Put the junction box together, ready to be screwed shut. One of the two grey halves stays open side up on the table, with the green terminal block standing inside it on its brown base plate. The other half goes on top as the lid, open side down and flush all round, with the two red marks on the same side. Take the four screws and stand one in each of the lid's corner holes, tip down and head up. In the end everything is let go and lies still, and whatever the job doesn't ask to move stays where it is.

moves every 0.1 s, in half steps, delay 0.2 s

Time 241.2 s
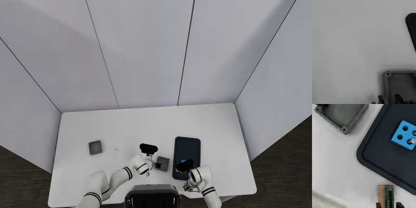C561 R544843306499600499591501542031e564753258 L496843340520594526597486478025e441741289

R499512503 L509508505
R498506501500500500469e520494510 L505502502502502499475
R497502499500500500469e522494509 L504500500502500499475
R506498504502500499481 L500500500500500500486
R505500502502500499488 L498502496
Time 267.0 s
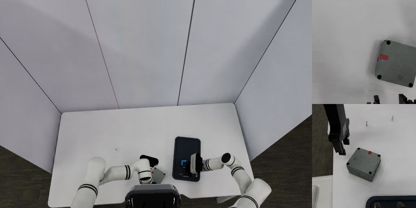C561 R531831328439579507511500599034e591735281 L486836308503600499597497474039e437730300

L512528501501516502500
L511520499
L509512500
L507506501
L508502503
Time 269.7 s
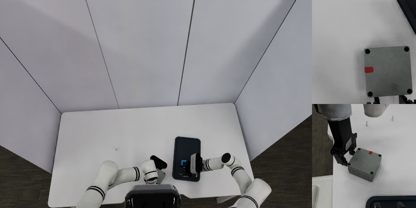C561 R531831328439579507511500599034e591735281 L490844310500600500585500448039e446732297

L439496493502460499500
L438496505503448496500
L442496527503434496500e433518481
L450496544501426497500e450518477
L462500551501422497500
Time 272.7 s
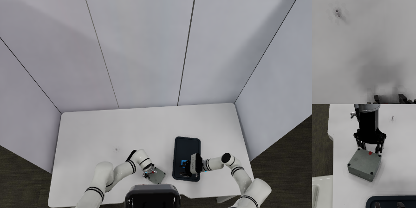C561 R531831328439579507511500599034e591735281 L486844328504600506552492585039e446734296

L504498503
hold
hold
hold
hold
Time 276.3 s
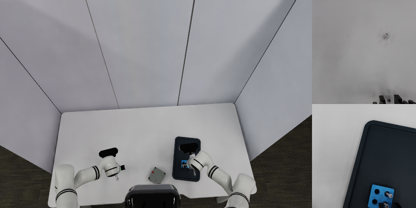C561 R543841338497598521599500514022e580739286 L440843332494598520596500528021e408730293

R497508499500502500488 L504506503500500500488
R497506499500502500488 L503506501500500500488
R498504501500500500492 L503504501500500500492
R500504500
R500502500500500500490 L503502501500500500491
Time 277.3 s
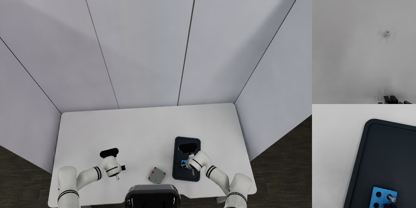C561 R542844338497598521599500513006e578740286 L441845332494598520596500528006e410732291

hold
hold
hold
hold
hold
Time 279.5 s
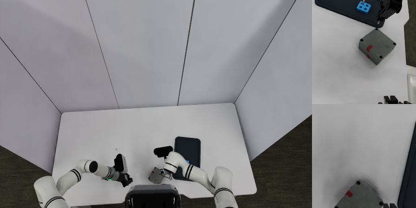C561 R511832326497599512598501519006e561740293 L462832314549587498527483405006e395729281

R496506500e502494508 L509496491511508490495
R496502500e504492509 L503500496
R495496504
hold
hold
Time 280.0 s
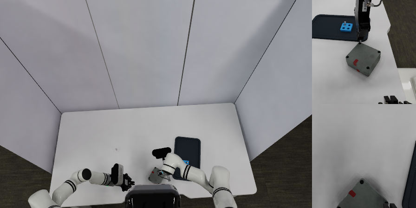C561 R509834325497599512598500519006e559740293 L465831310561579504507500400006e392733270

hold
R498500501
R499502503
R500502504
hold
R501502502e504488514
R501504502e505486515
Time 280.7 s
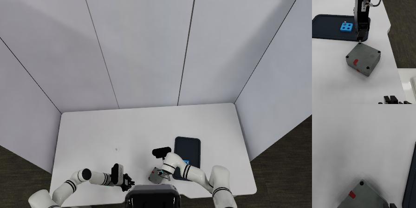C561 R509834325497599512598501519006e559740294 L465831310562579504507500400006e393734270

R501504506
R502508504
R500510500
R499508498
R499504498
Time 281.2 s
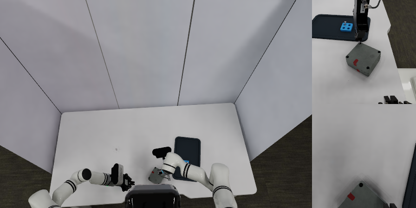C561 R509835326497599512598501519006e559738296 L465831310562579504507500400006e393734270

Re503494507
Re503494507
hold
hold
hold
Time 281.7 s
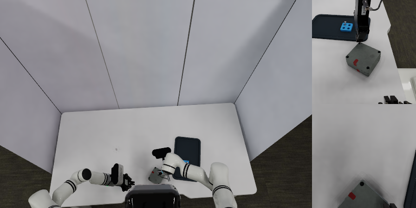C561 R509836325497599512598501519006e558738296 L465831310562579504507500400006e393734270

hold
hold
R499502498
R499500498
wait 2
R499498498500498500514
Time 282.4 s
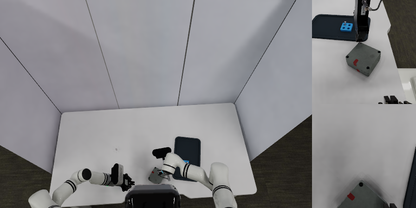C561 R509836326497599512598501519006e559738296 L465831310562579504507500400006e393734270

R499496498500498500507
R502490499
R503486501e509486515
R521484508501490502508e530480517
R538480515501480502508
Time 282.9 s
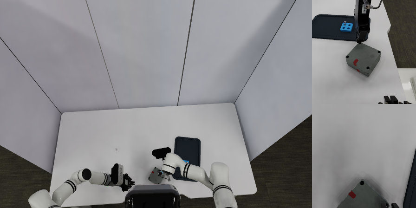C561 R509835325497599512598501520013e560737297 L465831310562579504507500400006e393734270

R575490524503468501506
R595500528504458503500
R613504533505456502500
R613504533505454502500
R612506531505456502500
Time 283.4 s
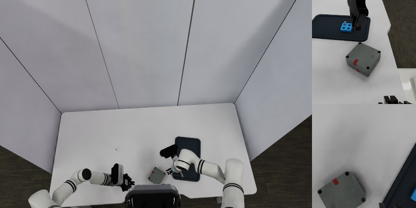C561 R520833328491599512590503544020e573732299 L465831310562579504507500400006e393734270

R615506532505458502500e567472473
R598512529505464502500e545486474
R580520520505472502500
R543520511503484501500
R521518508
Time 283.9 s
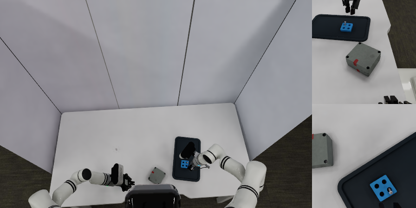C561 R546835336484598511561501579020e590724294 L465831310562579504507500400006e393734270

R499510503
R496504502
R496500502
hold
hold
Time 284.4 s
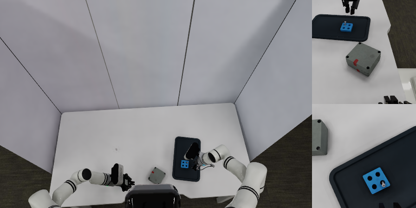C561 R552838337483598511556500583020e590725293 L465831310562579504507500400006e393734270

hold
R487504506501506502500
R476508511501512502500
R464514517500518500500
R455520521500524500500
R463520515501514502500
R477520507
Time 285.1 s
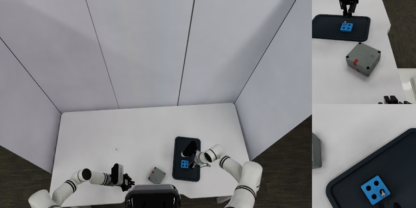C561 R547840341484598513566500575020e587727294 L465831310562579504507500400006e393734270

R495516503
R494510501
R496508502500502500489
R498506501500502500489
R498504501500500500492
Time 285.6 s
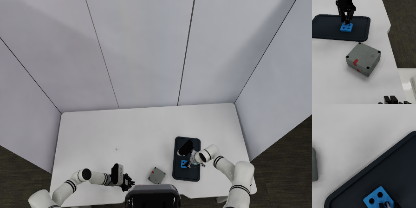C561 R543844342484598514568500573019e581730295 L465831310562579504507500400006e393734270

hold
R500502500500500500490
R500502500500500500490
R500502500500500500494
R500500500500500500494
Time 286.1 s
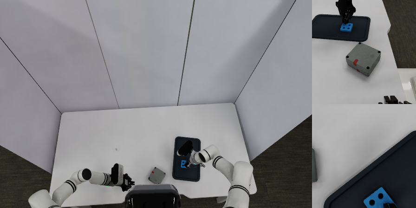C561 R543845342484598514569500573006e580731296 L465831310562579504507500400006e393734270

R500500500500500500494
hold
R500492500
R500484500
R503468501
R504454500499502498494
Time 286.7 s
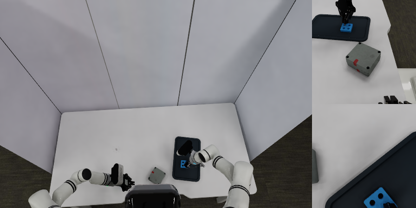C561 R542844342484598514569501572006e581730296 L465831310562579504507500400006e393734270

R488452494496522500494
R473454489493538503494
R443464478486558509494
R429472472482578509494
R414480463480582509494
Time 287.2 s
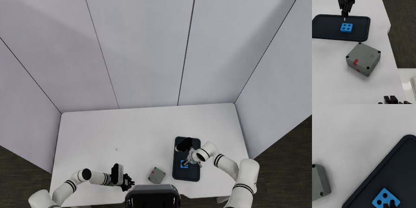C561 R538834340484598513584506554006e584727297 L465831310562579504507500400006e393734270

R409484461480582509494e448544489
R411490460477584508495e438548485
R411496451477584508494
R410498454478584506495
R408496459478584506494
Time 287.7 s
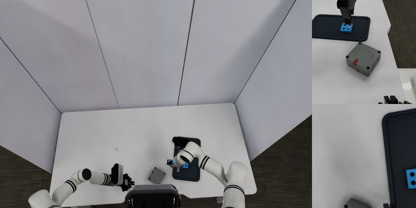C561 R520829333484598508597517482006e574733296 L465831310562579504507500400006e393734270

R407500458478584506495
R409504457479584503494
R414510459478578501495
R419512461481570502494
R447518472487546502495e454494502
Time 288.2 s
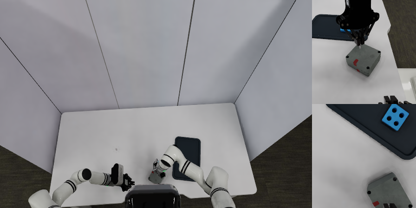C561 R496829323484599502543509410006e554741293 L465831310562579504507500400006e393734270

R466524480494524501494e474488510
R489518501497510499494
R496512502
R498504501
Re505496506
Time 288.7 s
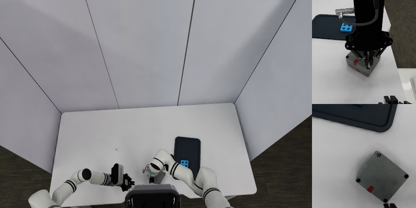C561 R486833318483599499513501401006e544740293 L465831310562579504507500400006e393734270

hold
R502500504
R502500504
hold
hold
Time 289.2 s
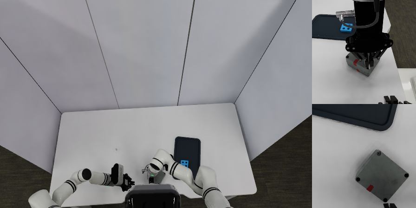C561 R486834318483599498514501401006e544739294 L465831310562579504507500400006e393734270

R506500504
R510500506
R507500506
Re508494507
Re506494508
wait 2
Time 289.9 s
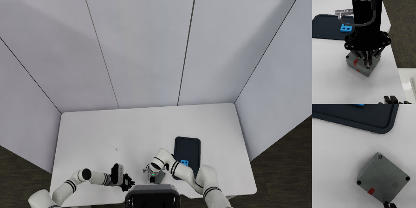C561 R487834319484599498514500401006e545739294 L465831310562579504507500400006e393734270

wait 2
R499500498
hold
R499504498
R497506499
R499508498e503486516
R499508498e505484520
R499502507
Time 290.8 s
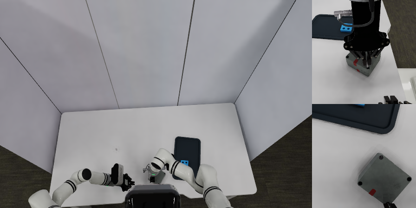C561 R487835319484599498514500401006e545738295 L465831310562579504507500400006e393734270

R501504506
hold
hold
hold
hold
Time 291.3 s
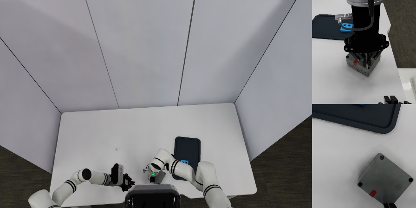C561 R487836319484599498513501401006e545737297 L465831310562579504507500400006e393734270

R498500496
R498500496
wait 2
R501498497500500500514
R501496497500500500507
R503492501e510486517
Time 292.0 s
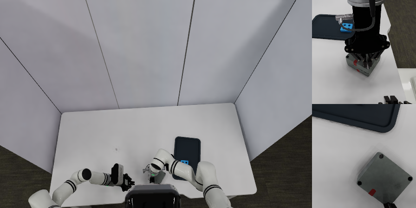C561 R487836319483599498514501401007e545736297 L465831310562579504507500400006e393734270

R504486503500502500500e512480521
R507476510497522504508
R518476509495538504508
R537488509490562507506
R545496512485582511500
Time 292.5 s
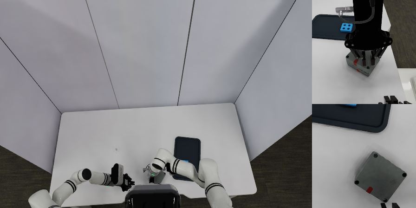C561 R487833318482598498503499400017e549735299 L465831310562579504507500400006e393734270

R556504511479590512500
R555504509477590513500
R555504509475590512500 L511500499500500504495
R552504507475588512500 L520500500499498507495
R554504506471588514500 L537496504500498513495
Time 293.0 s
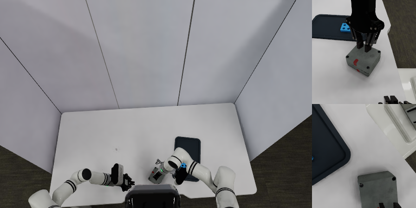C561 R497831321470595500435480427020e564740292 L466831309561579504508499400006e393733271

R553504504469586515500 L548496508500494520495
R553504504467586515500 L567490515504498522495
R547504502464586517500 L576492515505498524495
R548504504461584516500 L593492509505498529495
R550504503459582517500 L604494500502496532495
